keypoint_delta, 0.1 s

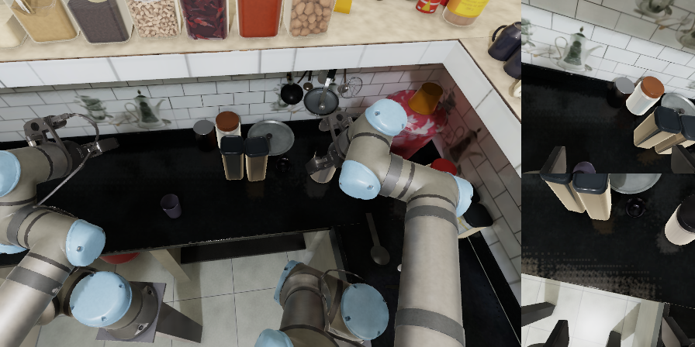R 202 682 468, -17 95 27, 93 7 35, 82. L -416 618 483, 11 65 75, 94 -32 14, 87. Camera 1199, 2 84 55, 100 -3 0

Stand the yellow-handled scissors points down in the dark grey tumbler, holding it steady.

R503514509492499481495505496 L496510501501500500504507493
